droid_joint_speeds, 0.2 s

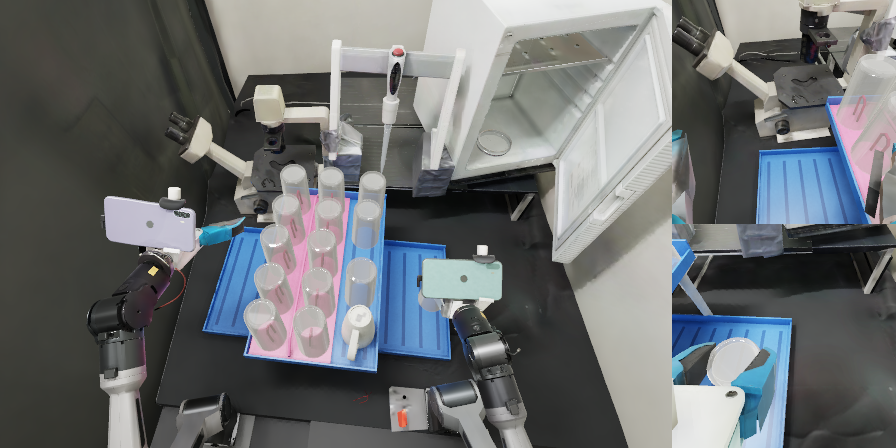R joints 12 33 -38 -13 48 156, 256 -275 183, 78 -10 -62, -13 -99 0, 55. L joints 12 52 -71 -17 50 154, 356 246 337, 87 -20 -44, -22 -98 0, 116. Camera -124 -20 993, 56 -1 -83, -4 -100 -1

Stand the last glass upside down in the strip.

[0.62, 0.44, -1.07, -0.09, 0.56, -0.07, 0.88, 0.00, 0.00, 0.00, 0.00, 0.00, 0.00, 0.00]
